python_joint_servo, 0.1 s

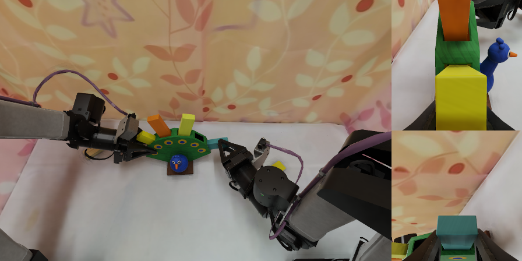R joints 48 112 14 85 21 82, 290 -75 94, 87 44 -22, -9 -29 -95, 28. L joints -6 112 50 -14 70 69, 299 118 84, -2 -94 -33, -99 -1 10, 27. Camera 53 3 574, 52 -1 -86, -1 -100 0
right.servo_j([0.844, 1.961, 0.242, 1.483, 0.360, 1.436])
right.gripper.move(0.028)
left.servo_j([-0.111, 1.949, 0.874, -0.245, 1.230, 1.200])
left.gripper.move(0.027)

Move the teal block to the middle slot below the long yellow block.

right.servo_j([0.809, 1.943, 0.209, 1.509, 0.347, 1.421])
right.gripper.move(0.000)
left.gripper.move(0.000)
